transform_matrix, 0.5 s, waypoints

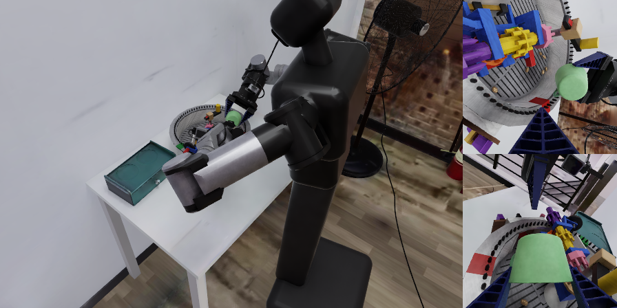R 338 -163 149, -3 97 -26, 88 14 45, 66. L 305 -44 165, 38 -72 -58, 5 -61 79, 0. Camera -151 858 1044, 31 -65 -70, -90 -44 1
right matrix: -0.469 0.883 -0.027 0.338 0.217 0.145 0.965 -0.163 0.856 0.447 -0.260 0.149; gripper: 0.066
left matrix: 0.925 0.051 0.377 0.305 0.328 -0.608 -0.723 -0.044 0.193 0.792 -0.579 0.165; gripper: 0.000

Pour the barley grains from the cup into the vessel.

right matrix: -0.474 0.880 -0.022 0.340 0.211 0.137 0.968 -0.160 0.855 0.454 -0.251 0.150; gripper: 0.025
left matrix: 0.924 0.053 0.378 0.305 0.330 -0.610 -0.721 -0.044 0.193 0.791 -0.581 0.165
